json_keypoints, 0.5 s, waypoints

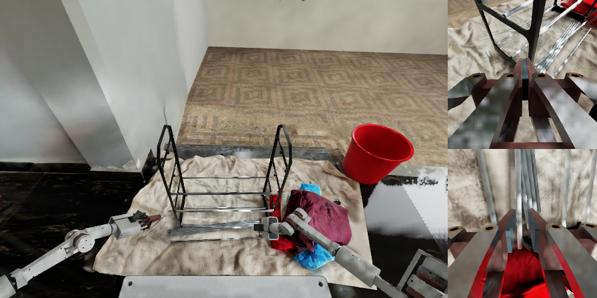R 567 -160 62, 42 17 -89, 91 -4 42, 16. L 554 295 184, 54 -56 -63, -72 -69 0, 0. Base. Camera 113 1 1051, 71 0 -71, 0 -100 0
{"right": {"points": [516.4, -179.6, 168.5, 550.5, -159.0, 53.9, 583.5, -160.4, 69.2]}, "left": {"points": [489.9, 361.5, 259.5, 547.1, 287.6, 183.6, 561.6, 301.4, 183.7]}, "base": [0.0, 0.0, 0.000]}

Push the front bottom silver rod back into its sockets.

{"right": {"points": [514.7, -178.6, 158.8, 547.7, -157.2, 43.9, 581.4, -159.0, 59.3]}, "left": {"points": [489.3, 360.7, 259.0, 546.6, 286.7, 183.3, 561.2, 300.5, 183.5]}, "base": [0.4, 0.3, -0.001]}
